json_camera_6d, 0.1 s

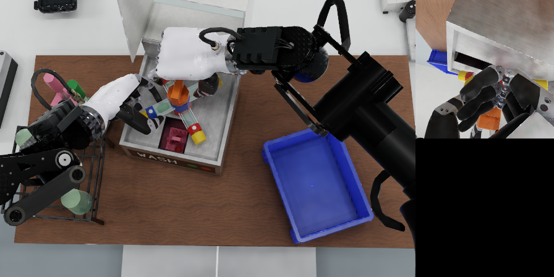R -48 -85 808, -25 54 80, -95 -29 -11, 54, tips -57 104 188, -61 179 203, -63 120 151, -83 124 141, -103 129 132. L -84 -50 848, 83 18 53, -12 -87 47, 27, tips 36 115 188, 39 178 198, 43 127 147, 64 131 139, 85 135 132. Camera 976, -3 -26 -96
{"right": {"position": [-0.048, -0.085, 0.808], "rotation": [-0.171, 0.790, -0.589, -0.952, -0.286, -0.107], "gripper": 0.054, "thumb": [-0.057, 0.104, 0.188], "index": [-0.061, 0.179, 0.203], "middle": [-0.063, 0.120, 0.151], "ring": [-0.083, 0.124, 0.141], "little": [-0.103, 0.129, 0.132]}, "left": {"position": [-0.084, -0.050, 0.848], "rotation": [-0.545, 0.453, 0.706, -0.115, -0.874, 0.472], "gripper": 0.027, "thumb": [0.036, 0.115, 0.188], "index": [0.039, 0.178, 0.198], "middle": [0.043, 0.127, 0.147], "ring": [0.064, 0.131, 0.139], "little": [0.085, 0.135, 0.132]}}

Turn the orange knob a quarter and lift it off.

{"right": {"position": [-0.049, -0.082, 0.814], "rotation": [-0.166, 0.790, -0.590, -0.953, -0.283, -0.111], "gripper": 0.060, "thumb": [-0.057, 0.105, 0.188], "index": [-0.061, 0.178, 0.204], "middle": [-0.063, 0.120, 0.151], "ring": [-0.083, 0.124, 0.141], "little": [-0.103, 0.129, 0.132]}, "left": {"position": [-0.083, -0.048, 0.848], "rotation": [-0.546, 0.452, 0.706, -0.110, -0.874, 0.474], "gripper": 0.000, "thumb": [0.036, 0.115, 0.188], "index": [0.039, 0.178, 0.198], "middle": [0.043, 0.127, 0.147], "ring": [0.064, 0.131, 0.139], "little": [0.085, 0.135, 0.132]}}
